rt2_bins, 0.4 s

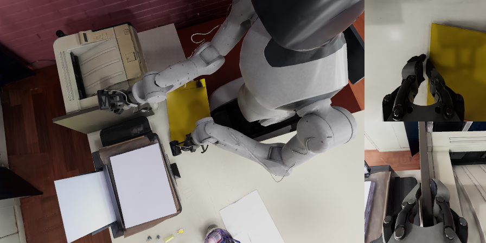R 639 -143 284, 87 -14 -48, -14 -99 4, 18. L 373 91 14, 38 2 -92, -5 -100 -5, 0. Camera 439 215 1193, -8 -21 -98, -94 35 0

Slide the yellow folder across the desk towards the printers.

0 128 128 128 128 130 128 179 126 114 128 128 128 128 255
